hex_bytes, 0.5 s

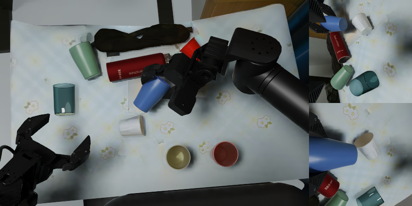R 1 913 188, -47 88 -9, -79 -38 48, 67. L -205 805 70, 35 73 59, -88 4 47, 108. Camera 1009, 0 99 15, 100 0 0

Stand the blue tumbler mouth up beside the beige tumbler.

A218A065A7876C15636B7800800800800800800010
